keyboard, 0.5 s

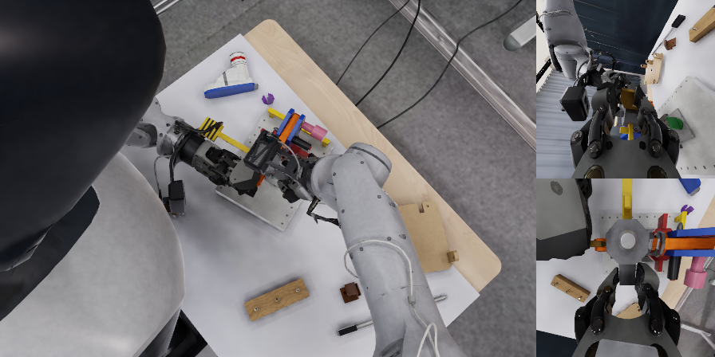R 36 973 268, -40 88 27, 52 -2 85, 28. L -31 929 239, 84 -1 -54, -11 98 -18, 25. Camera 1115, 0 96 26, 100 0 0

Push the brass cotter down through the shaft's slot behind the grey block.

R> x28 L> f11 x25
